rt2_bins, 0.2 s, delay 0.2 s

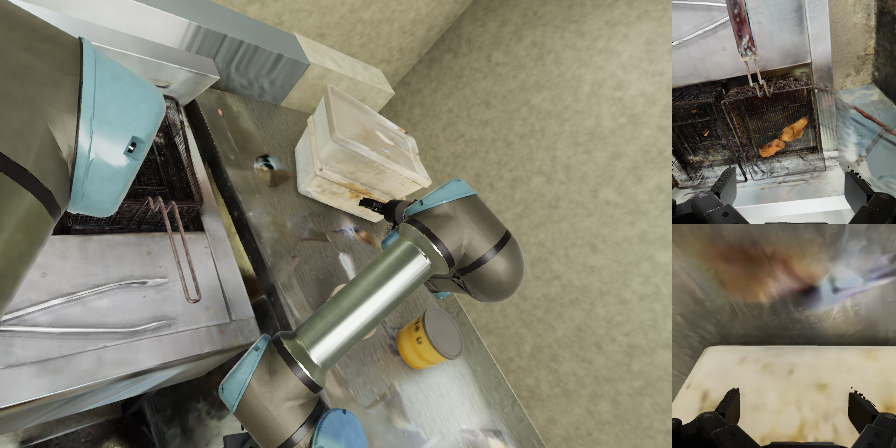R 696 -711 75, 69 -9 -72, 13 99 0, 88. L 380 311 418, 47 1 -88, -3 100 0, 88. Camera -49 207 776, 53 -61 -58, -23 -77 60

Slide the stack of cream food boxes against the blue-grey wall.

0 141 127 128 128 128 137 0 128 128 128 128 128 128 0
